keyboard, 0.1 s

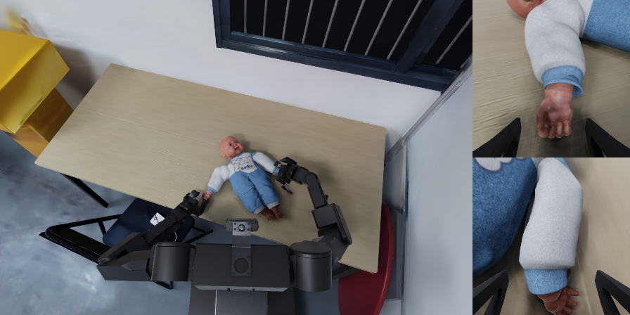R 190 1263 659, -51 65 57, 46 -35 81, 82. L -191 1288 515, 52 46 72, 81 0 -59, 60. Camera 1321, -2 87 50, 100 2 0

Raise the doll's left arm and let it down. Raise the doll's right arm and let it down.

R> a2 f4 w3 x1 L> d3 f2 w3
